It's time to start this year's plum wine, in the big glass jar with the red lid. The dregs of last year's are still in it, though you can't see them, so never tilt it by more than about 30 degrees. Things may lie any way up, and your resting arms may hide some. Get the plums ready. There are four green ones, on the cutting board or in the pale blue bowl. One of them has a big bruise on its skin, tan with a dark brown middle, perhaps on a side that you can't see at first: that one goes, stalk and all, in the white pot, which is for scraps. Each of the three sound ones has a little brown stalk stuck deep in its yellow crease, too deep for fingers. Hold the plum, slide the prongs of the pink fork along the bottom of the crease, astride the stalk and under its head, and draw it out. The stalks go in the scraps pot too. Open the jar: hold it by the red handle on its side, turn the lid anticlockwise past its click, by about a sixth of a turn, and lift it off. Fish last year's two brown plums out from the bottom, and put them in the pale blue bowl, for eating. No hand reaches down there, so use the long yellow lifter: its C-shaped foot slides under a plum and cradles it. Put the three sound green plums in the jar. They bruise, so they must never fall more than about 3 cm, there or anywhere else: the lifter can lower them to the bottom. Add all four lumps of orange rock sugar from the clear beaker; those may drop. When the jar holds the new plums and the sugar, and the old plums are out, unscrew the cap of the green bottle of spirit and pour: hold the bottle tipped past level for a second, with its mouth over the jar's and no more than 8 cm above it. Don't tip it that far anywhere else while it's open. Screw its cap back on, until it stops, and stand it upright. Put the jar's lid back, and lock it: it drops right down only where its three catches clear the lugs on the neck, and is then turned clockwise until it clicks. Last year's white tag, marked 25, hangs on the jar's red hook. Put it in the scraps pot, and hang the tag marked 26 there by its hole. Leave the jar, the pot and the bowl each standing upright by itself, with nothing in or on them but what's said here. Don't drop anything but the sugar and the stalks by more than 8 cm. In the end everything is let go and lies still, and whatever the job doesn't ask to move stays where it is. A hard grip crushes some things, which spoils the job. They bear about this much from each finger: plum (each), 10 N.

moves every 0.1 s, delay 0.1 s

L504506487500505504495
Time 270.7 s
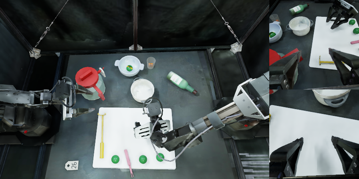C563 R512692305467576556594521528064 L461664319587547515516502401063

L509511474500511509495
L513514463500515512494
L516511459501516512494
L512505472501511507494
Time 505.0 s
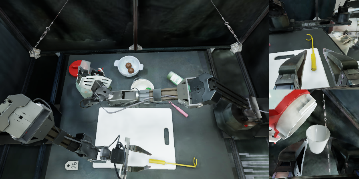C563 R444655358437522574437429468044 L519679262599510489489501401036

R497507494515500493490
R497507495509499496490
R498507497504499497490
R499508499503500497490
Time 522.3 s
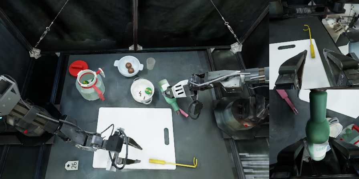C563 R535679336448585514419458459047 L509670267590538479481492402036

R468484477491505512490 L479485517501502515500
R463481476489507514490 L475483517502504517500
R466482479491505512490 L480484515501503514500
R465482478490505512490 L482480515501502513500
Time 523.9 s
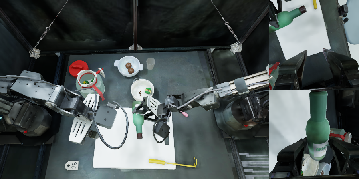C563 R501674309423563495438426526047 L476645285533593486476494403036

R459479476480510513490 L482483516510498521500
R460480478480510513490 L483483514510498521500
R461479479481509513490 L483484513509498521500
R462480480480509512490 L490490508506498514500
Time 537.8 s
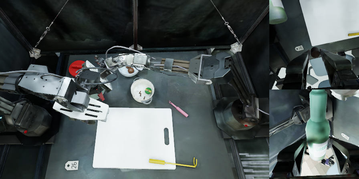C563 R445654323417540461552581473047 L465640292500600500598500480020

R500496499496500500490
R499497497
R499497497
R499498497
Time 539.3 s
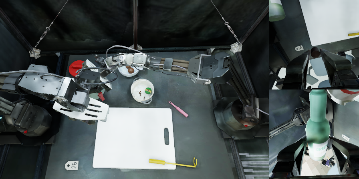C563 R444656324416542464551582476047 L465640292500600500598500480020

R502509491524499501490
R503507495524499501490
R504506497524499501490
R505503499524499501490
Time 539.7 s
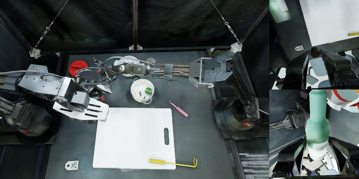C563 R444663322417549476551586499047 L465640292500600500598500480020

R508502497524499502490
R511499495524498502490
R518498490525496502490
R524497487524495503490
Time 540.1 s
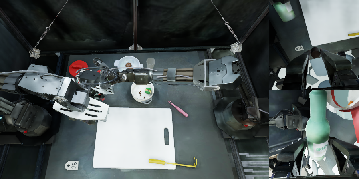C563 R447667322416553489550584522047 L465640292500600500598500480020

R527497483524493503490
R528499482523493503490
R526500481523492504490
R525501481522492504490
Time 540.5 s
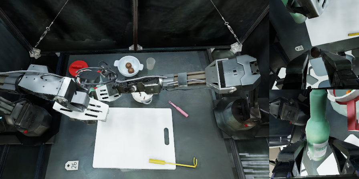C563 R455668318415552496545576547047 L465640292500600500598500480020

R522502482521492504490
R520502481522492505490
R517504481522491505490
R514503480522491505490
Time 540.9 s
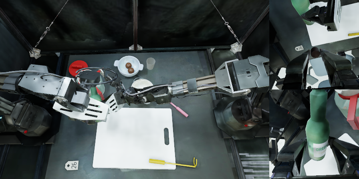C563 R462670313412548501535564568047 L465640292500600500598500480020

R512504480522491505490
R510504480521492506490
R507505480520492506490
R505506480521491506490
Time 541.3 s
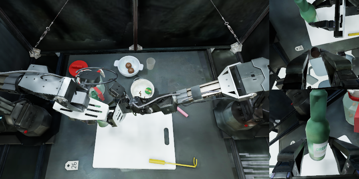C563 R465671307409541503524547585047 L465640292500600500598500480020

R503509479521492506490
R501513479521492506490
R499517478521492506490
R498518479520492506490
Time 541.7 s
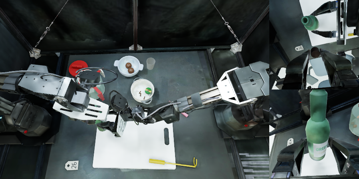C563 R464671301405531503512527596047 L465640292500600500598500480020

R500515485514495504490
R500514487512496503490 L500503500
R499513488511496503490 L500505501
R499513488510496502490 L499507501
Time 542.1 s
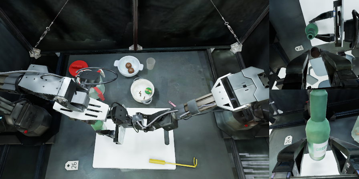C563 R463673296403525502505511599047 L465641292500600500598500480020

R498509488509496503490 L498509502
R498506490507497503490 L498507502
R498504492504497502490 L497508502
R499503495503498501490 L497509503
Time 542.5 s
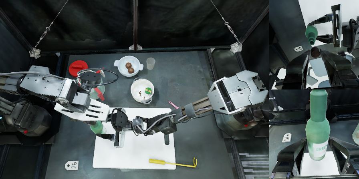C563 R462675294402522502502503600047 L465642292500600500598500480020

R500502496 L497510503
R500502497 L497508503
R500502497 L497505503
R500502496 L497503503
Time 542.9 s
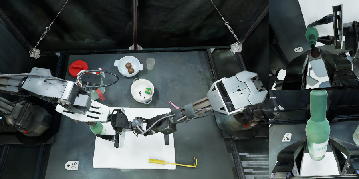C563 R462675294402522501502502600047 L465645292500600500598500480020

R500502498 L498502503
R500502498 L498502503
R500501499 L498502503
L498501503
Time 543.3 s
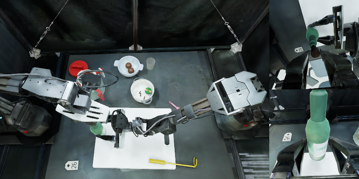C563 R462676293402521501501501600047 L465645293500600500598500480020

L499501502
hold
hold
hold
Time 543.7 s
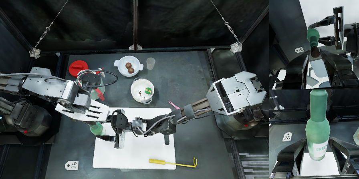C563 R462676293402521501501500600047 L464645293499600500598501480020

L500502501
L499504502
L499503502
L499502501
hold
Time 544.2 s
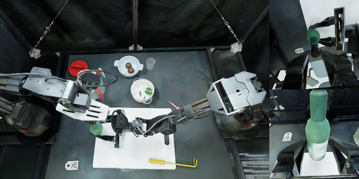C563 R462676293402521501501500600047 L464646294500600500598500480020

hold
L500503499
L500506500
L500507500
L500508500
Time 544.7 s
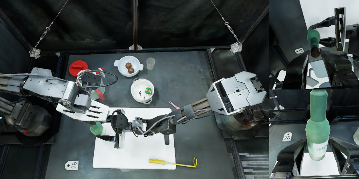C563 R462676293402521501501500600047 L464647294499600500598500480020

L500506500
L500507500
L500507500
L500507500
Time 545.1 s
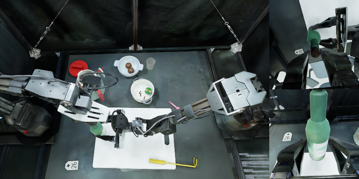C563 R462676293402521501501500600047 L464650294500600500598500480020

L500504500
L500503500
R500498500 L500502500
R500498500 L500502500
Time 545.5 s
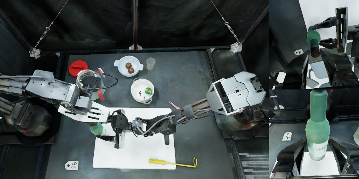C563 R462677293402522501501500600047 L464651294500600500598500480020

R500497500
R500497500
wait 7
R500498500 L500501500500523500490
R500498500 L500501500500546500490
R500498500 L500501500500558501490
R500498499 L500500500500560501490
R500498498 L500498499500561500490
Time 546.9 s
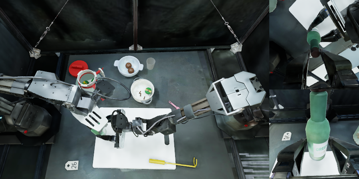C563 R462677294402522501501501600047 L465651294499600500572501430020

R500497498 L500497498500561500490
R500497497 L500497498500561500490
R500498497 L500498498500562500490
R500499497 L500498499500562500490
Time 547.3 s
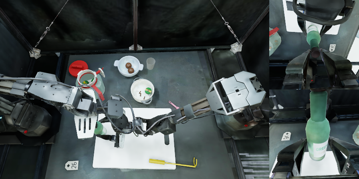C563 R462677294402522501501501600047 L465651292499600501500501400020

R500498497 L500498499500562500490
R500498497 L500498498500539500490
R500499496 L499498498500516500490
R500499497 L499498498500505500490
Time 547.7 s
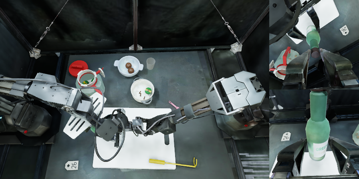C563 R462677294402522502502501600047 L465651291498600501444500417020

R500499497 L500498499500503500490
R500500497 L500498499500503500490
R500500497 L500498499500503500490
R500500497 L500498499
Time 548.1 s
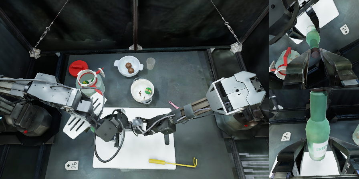C563 R462677294402522502502501600047 L465651291498600501442500418020

R500499497 L500498499
R500500497 L500498499
R500499497 L500498499
R500499497
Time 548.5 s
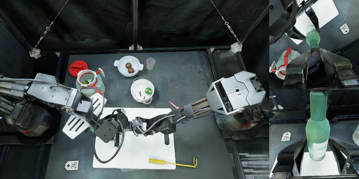C563 R462676294402521501501501600047 L465651291498600501441500419020

R500500497
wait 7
L501500500500500499518
L501500500500500499518
L500500501500499499514
R500504508
R500504510498502499490
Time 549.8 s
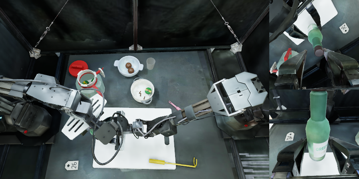C563 R462675291402521499499500600047 L465651290498600501439500421036

R500504509
R500504509
R500504509 L500490501
R500504508 L500481500
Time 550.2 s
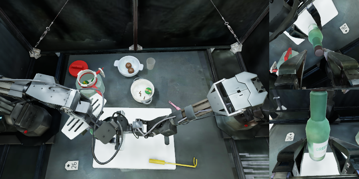C563 R462675291402521499499500600047 L465651291499600502440500420036

R500504507 L501474499
R500503505 L502472498
R515503506500502498490 L500477501498494497500
R530504507500503497490 L499482505498487494500
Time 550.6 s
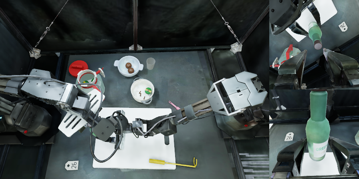C563 R462676292402521499500501600047 L465644292498600502442501419036

R529502506500502497490 L499487505498488494500
R532501507500502497490 L498491505497489495500
R538502507500502497490 L497494505497489496500
R543504508500502497490 L495495507497487496500
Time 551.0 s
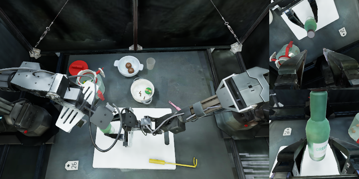C563 R472676296403524503503501600047 L464640295505600501455503411036

R530504504 L496498503498492498500
R530505505500502497490 L496499503498492498500
R536506508500503496490 L496499504498490498500
R542507510500503496490 L496498507497487497500
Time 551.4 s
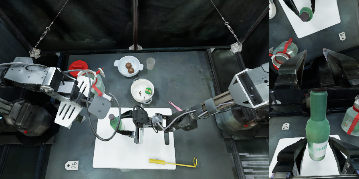C563 R483675299404527505506502600047 L463638298510600500468503405036

R530507507500502497490 L497499504498492498500
R530508508500502497490 L497500505498492498500
R535509511500503497490 L496500505498490498500
R541509515500504496490 L495499508497487498500
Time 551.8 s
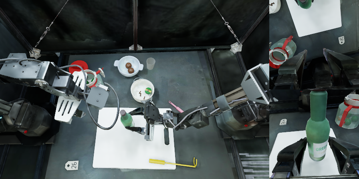C563 R494675303404528508509502600047 L462637301514599500481503402036

R530510511500503497490 L497500505498491499500
R530510514501503497490 L497501505498492499500
R535511517501504496490 L496502506498490498500
R540511522500506496490 L495502509497487498500
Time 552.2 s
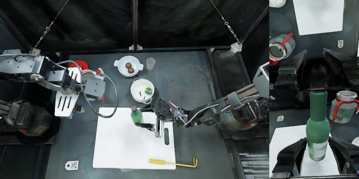C563 R504675306405530511512502599047 L461636304517599500494501400036

R529511517500504497490 L497502506498492499500
R529512518501505497490 L497502506498492499500
R534513521501506496490 L496503507498490499500
R539513524501507496490 L495503509497487498500
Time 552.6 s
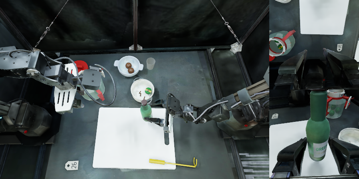C563 R514675312406530516517502598047 L459636308519598501508500400036

R528513518501505496490 L497503505498491499500
R528513520501506497490 L498503506498491499500
R533513524501508497490 L497504507498490499500
R538513529500509497490 L496504511497487499500
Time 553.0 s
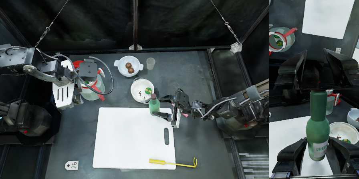C563 R523676319407530522524501597047 L457636312522598502522497402036

R528513521500507496490 L497504507498492500500
R527514522501508496490 L497504507498491500500
R531514525501509496490 L497505507498490500500
R536515530501511496490 L496505510497487499500
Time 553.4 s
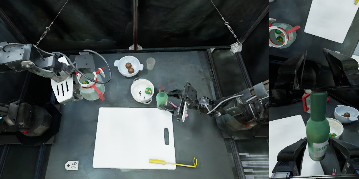C563 R531676327410530531533502594047 L456637316524597503535495406036

R527514523501508496490 L498504507498492500500
R525514524501509496490 L497505507498491500500
R527514528501511496490 L497506508498489500500
R532514534501514496490 L496507511497487500500
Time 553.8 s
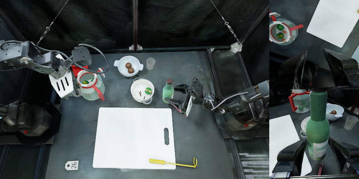C563 R539677336414530541543501590047 L454637320525597505548492412036

R532515538501516496490 L495507513497486500500
R530515538500517496490 L495507514497485499500
R527515534500515496490 L496507512497487499500
R523516535500516496490 L496508512497486500500
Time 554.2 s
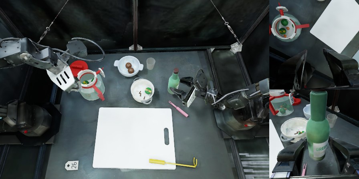C563 R546677349422528556559501581047 L451639325526596508563489423036

R521517538501517496490 L495509513497485500500
R516515533501515496490 L496509511497487500500
R509512535501515498490 L496508512497487500500
R503511538502515500490 L496509513497486500500
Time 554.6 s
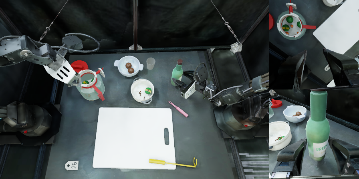C563 R552679361434528570573500569047 L449640330526596510576486436036

R502511536502514500490 L496509512497487501500
R496511535503513501490 L496509513497486501500
R488512534503512501490 L495511515496484501500
R489512527503509501490 L496511512497487501500
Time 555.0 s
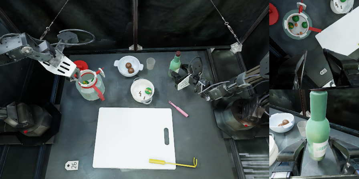C563 R549680373445523580583501556047 L446642336525596512586483452036

R493518518501506500490 L495512514496485501500
R495524511500504499490 L495514516496483501500
R499527506500502498490 L493516520495480501500
R502529503 L493517521495479501500
